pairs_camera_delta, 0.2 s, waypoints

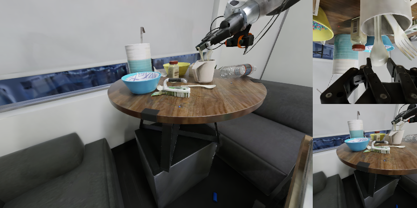R 197 -253 462, -82 53 19, 10 47 -88, 36. Camera 168, -7 -88 -47

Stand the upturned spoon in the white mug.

position x=+1 y=+2 z=+2 rotation rx=+0.3 ry=+0.4 rz=-0.2 grip=-35
